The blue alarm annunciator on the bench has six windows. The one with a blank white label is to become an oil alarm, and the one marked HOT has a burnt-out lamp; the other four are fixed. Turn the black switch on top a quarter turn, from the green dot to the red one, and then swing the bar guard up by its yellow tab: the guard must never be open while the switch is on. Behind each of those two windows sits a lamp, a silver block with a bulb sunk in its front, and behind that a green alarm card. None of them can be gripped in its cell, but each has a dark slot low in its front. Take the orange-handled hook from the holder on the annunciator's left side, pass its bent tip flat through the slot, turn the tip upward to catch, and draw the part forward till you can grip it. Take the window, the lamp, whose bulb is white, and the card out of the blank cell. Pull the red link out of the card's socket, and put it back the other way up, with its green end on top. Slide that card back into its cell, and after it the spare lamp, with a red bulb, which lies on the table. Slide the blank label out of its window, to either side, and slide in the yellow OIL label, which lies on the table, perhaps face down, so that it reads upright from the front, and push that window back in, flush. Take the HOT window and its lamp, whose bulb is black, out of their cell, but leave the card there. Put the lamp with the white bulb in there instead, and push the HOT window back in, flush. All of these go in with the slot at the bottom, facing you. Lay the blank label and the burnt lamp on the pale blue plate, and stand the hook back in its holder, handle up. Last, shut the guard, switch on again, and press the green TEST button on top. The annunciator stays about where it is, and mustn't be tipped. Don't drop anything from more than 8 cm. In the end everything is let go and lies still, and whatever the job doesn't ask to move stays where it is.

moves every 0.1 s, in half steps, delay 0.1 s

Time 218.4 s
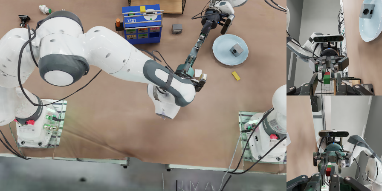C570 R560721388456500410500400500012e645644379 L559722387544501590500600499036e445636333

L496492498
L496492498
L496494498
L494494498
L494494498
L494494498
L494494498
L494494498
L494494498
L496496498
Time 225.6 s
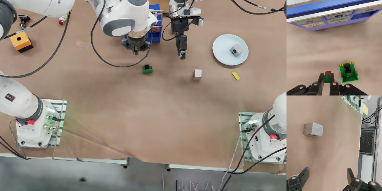C570 R541733375514567427506426433073e618628365 L488738388496600501600504497011e403605343

R485542421574416524500e470394356 L415514479500476494490
R486540425568412528500e482404357 L443502479500488498490
R488538429566408530500 L463494480500492500490
R488534433560406533500 L471490484500494500490
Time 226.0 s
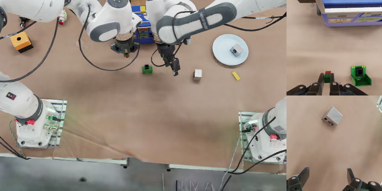C570 R531740362527589465544456422073e610617350 L479742387500600500600500508011e399603340

R488530435556404535500 L473490486
R487530449552402531500 L473490486
R486528463550402525500 L473490484
R480528497555408509500 L475490487
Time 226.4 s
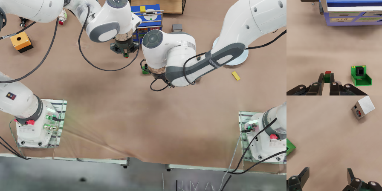C570 R521746352518598504582487444073e607611338 L478742386500600499600500510011e398603339

R471526526562416498500 L479490491
R461524556574428492500 L488492495
R450530567580436489500 L496496498
R448532571578448491500
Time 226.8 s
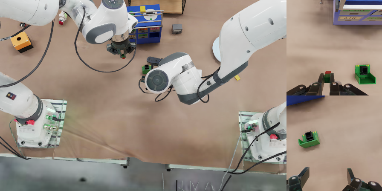C570 R515749356507590544599500483073e601612333 L475741385500600500599500512011e397601335

R444534567570456496500 L508504502
R457530555550468497500 L508506502
R472526544534478498500 L508506502
R492514529518486497500 L508506502
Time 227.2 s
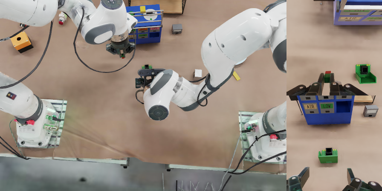C570 R505753365495568573600502506073e590619332 L475740385500600501599500511011e396601334

R503504518508492498500 L508506500
R513498509 L508506500
R516496503 L508506502
R520498501 L508506502
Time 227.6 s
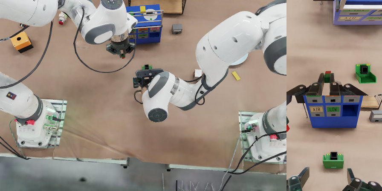C570 R503755368492565576600502509073e587622333 L475740385500600500599500511011e396601334

R520498501 L506504502
R520498499 L506502502
R520498497 L504500502
R518496497
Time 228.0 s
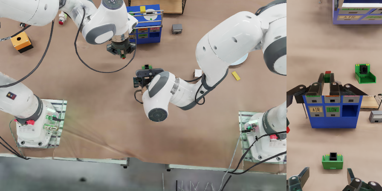C570 R503755369492564576600501509073e587622333 L475741385500600500599500511011e397601335

R512492497
R506490500
R502490500
R500494498
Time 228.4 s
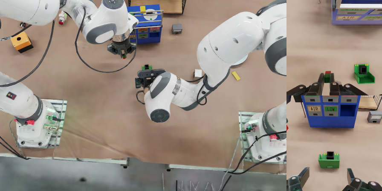C570 R505755369492564576599500510073e588621332 L476741385501600499599499511011e397602336

hold
hold
hold
R498504500
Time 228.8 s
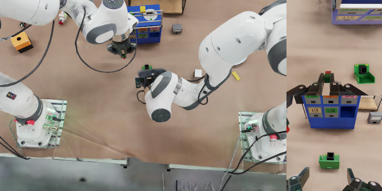C570 R505754368492564576599500511073e589620332 L476741385501600499599499511011e397602336

hold
R498508504 L508502500
R496512508 L516502497
R495522516 L546508495
R491532525 L574514492
R488542531 L605526486
R486550533 L623538485
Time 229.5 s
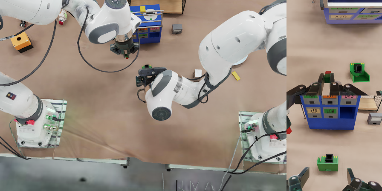C570 R506755371492564577599500511073e589621332 L481741385502600500600498510011e399603338

R482550529 L623550485
R479546525 L614558491
R477538517 L582562499500496506490
R479532511498504502500 L554562507502496506490
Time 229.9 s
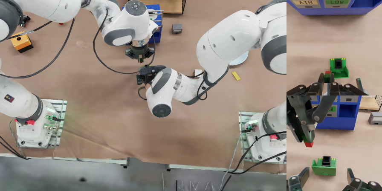C570 R506759375492564577599498512073e587623334 L498745381502600499600498509011e407608347

R480526507498504504500 L529552510504496506490
R480522505 L515540511504496506490
R482520505 L507526510506496504490
R482520505 L504516508506496504490
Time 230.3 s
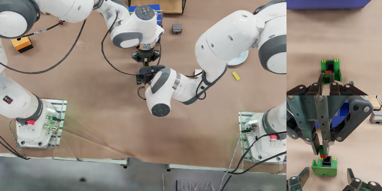C570 R506760375492564577599498512073e586624335 L502752381501600497600499509011e413614353

R486520505 L504510508508496502490
R490516505 L506508506508496502490
R496510502 L506506506508498502490
L506506506508498502490
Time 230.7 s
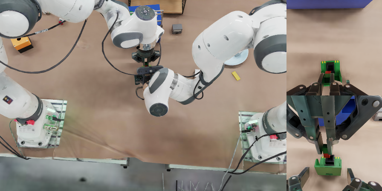C570 R504763376492564576599500511073e585626336 L502753381501600497600500509011e413614353

R502494502 L504506508508498502490
R504490500 L504506506506496502490
R504490500 L504506504
R504492500 L504506502
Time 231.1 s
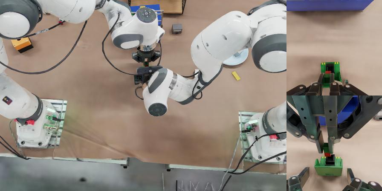C570 R503763376492564576600500510073e584627337 L502753382500600500600500510011e414614353

R504494500 L504504502
R504494500
R504494500
R504494500
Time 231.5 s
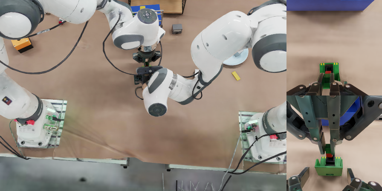C570 R503763376492564576600500510073e584627337 L503754382500600500599500511011e415615353

R504494500
R504494500500500498460
R504494500500500498460
R504494500500500498460
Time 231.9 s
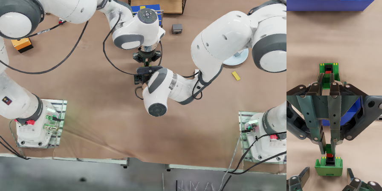C570 R503763376492564576600500510065e584627337 L503754382500600500599500511011e415615353

R506496498500500498460
R506498498500500498460
R506498498500500498460
R506498498500500498460
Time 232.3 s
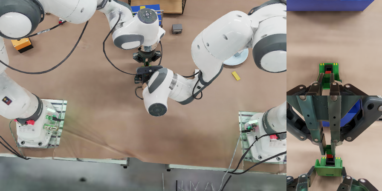C570 R503762376492564576600500510050e585627337 L503754382500600500599500511011e415615353

R504498500
hold
hold
hold
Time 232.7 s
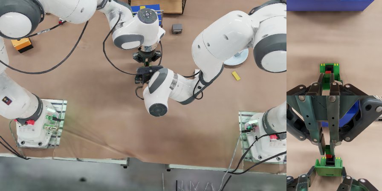C570 R504762376492564577599500510050e585627337 L503754382500600500599500511011e415615353

hold
hold
hold
hold
hold
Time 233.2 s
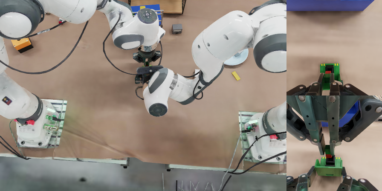C570 R504762376492564576599500510050e585626337 L503754382500600500599500511011e415615353

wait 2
L498500500
L500502500
L500508500498502500490
L502512500
L504514502
L504518502
L504518502
L506516502
L506514502
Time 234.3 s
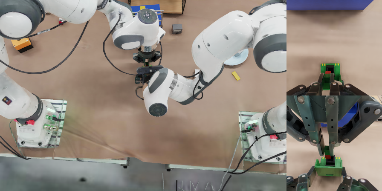C570 R504762376493564576600500510050e585626337 L503755382499600500599501511011e415615353

L506512504
L506510504
L506510504
L506510504
L504508504
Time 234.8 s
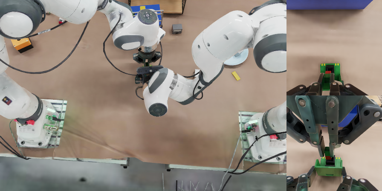C570 R504762376493564576600500510050e585626337 L503755382500600500599501510011e415616354

L502506504
L500502504
hold
hold
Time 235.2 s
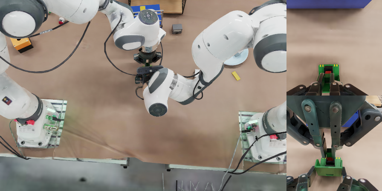C570 R504762376493564576600500510050e585626337 L504757382500600499599500511011e416617355

hold
hold
hold
hold
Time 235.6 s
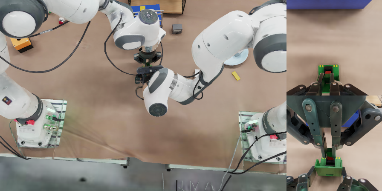C570 R504762376493564576600500510050e585626337 L504757382500600499599500510011e416617355

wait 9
L498498498498500500490
hold
L496498498496498498490
L496498500
L496498498
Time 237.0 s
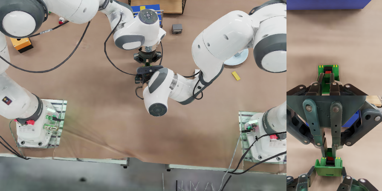C570 R504762376493564576600500510050e585626337 L504757383500600499600500510011e416617355

L498498494
L501498490
L501498490
L500498492
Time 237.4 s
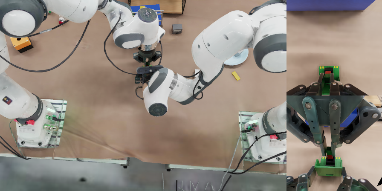C570 R504762376493564576600500510050e585626337 L504756383500600498599500510011e415617355

L498500496
L496500500
hold
hold
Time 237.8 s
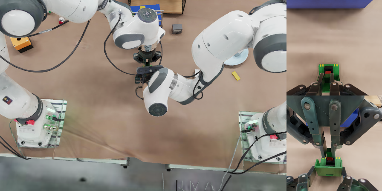C570 R504762376493564576600500510050e585626337 L504756382500600497599500511011e415617355

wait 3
L502502500
L502504500
L502506500
L502510500
L502512500
L502514500
L502512502
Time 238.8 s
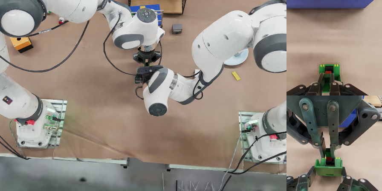C570 R504762376493564576600500510050e585626337 L503757382501600497599500511011e415616355

L502512502
L504510504
L504510504
L504510504
L504510504
L504510504
L504510502
L506508502
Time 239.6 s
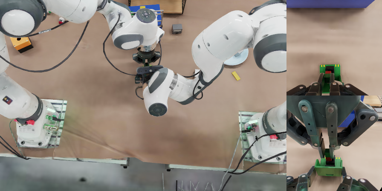C570 R504762376493564576600500510050e585626337 L503757382501600497599500511011e415616355

L504508500
L504508500
L504508500
L504506502
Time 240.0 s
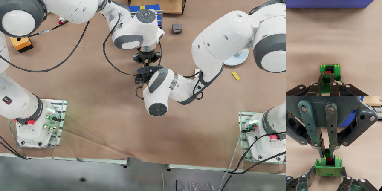C570 R504762376493564576600499510050e585627337 L503757382501600497599499511011e415617355

L502504502
L502504502
L502502502
L502500502
L502494502
L502486502
L502482502
L502480502
L502480502
R502502498 L500480500
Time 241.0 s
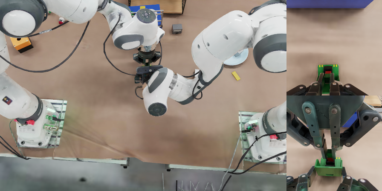C570 R504762376493564576600500510050e585627337 L504757382501600498599499511011e415617355

R504502498 L500480500
R504502498 L500480500
R504502498 L500480500
R504502498 L500480500
R504502498 L498482498
R504502498 L496484498
R504502500 L494488498
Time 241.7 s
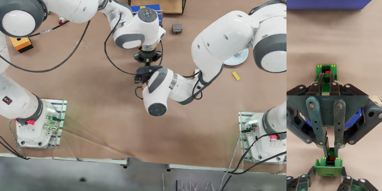C570 R503762376492564576600500510050e585627337 L505756382501600498599499510011e415617355

R504502500 L492490498
R504502500 L490492501
R504502500 L492494498
L492498498
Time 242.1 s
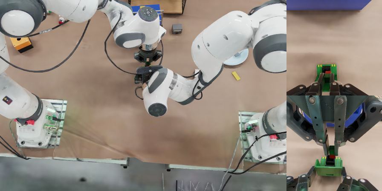C570 R504762376493564576599500510050e585627337 L505755383500600498599500511011e415616355

L494500496
L494502494
L494502494
L496500496
